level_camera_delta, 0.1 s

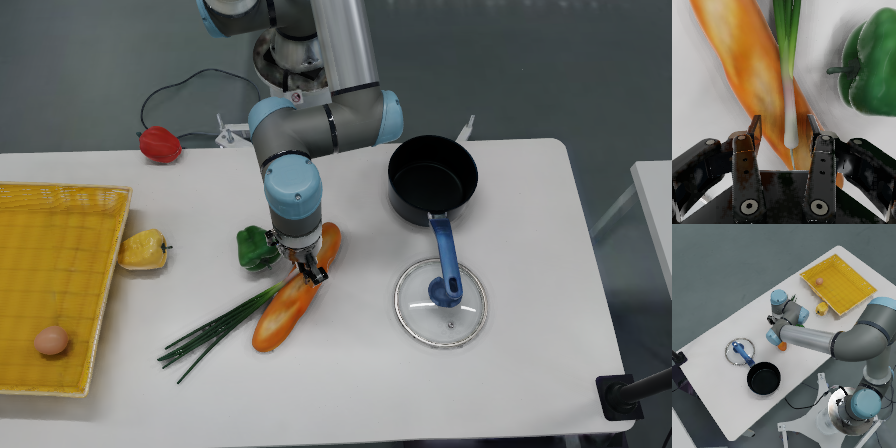R -56 952 387, 0 100 0, -53 0 85, 42. Camera 1009, 0 89 45, 100 0 0

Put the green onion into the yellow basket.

R500503500500500500460
